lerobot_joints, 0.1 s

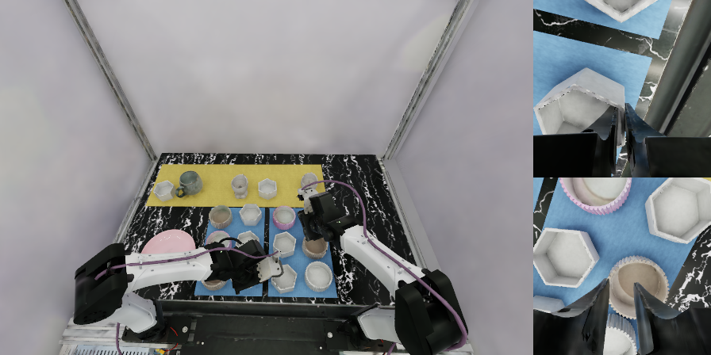R joints 24 77 49 -25 -1 -1, 298 -170 111, 56 26 -79, 42 -91 0, 24. L joints -63 89 51 -31 5 11, 130 34 48, 9 -36 -93, -97 -25 1, 4. Camera -121 -54 885, 65 4 -76, 4 -100 -2
{"right_j1.pos": 24.4, "right_j2.pos": 76.9, "right_j3.pos": 49.4, "right_j4.pos": -24.7, "right_j5.pos": -0.5, "right_j6.pos": -0.7, "right_grip.pos": 28, "left_j1.pos": -63.0, "left_j2.pos": 88.7, "left_j3.pos": 50.9, "left_j4.pos": -30.9, "left_j5.pos": 5.5, "left_j6.pos": 11.3, "left_grip.pos": 5}

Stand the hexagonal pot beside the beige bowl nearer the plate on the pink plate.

{"right_j1.pos": 24.4, "right_j2.pos": 76.9, "right_j3.pos": 49.4, "right_j4.pos": -24.7, "right_j5.pos": -0.5, "right_j6.pos": -0.7, "right_grip.pos": 29, "left_j1.pos": -62.7, "left_j2.pos": 82.6, "left_j3.pos": 62.9, "left_j4.pos": -47.0, "left_j5.pos": 5.2, "left_j6.pos": 11.3, "left_grip.pos": 0}
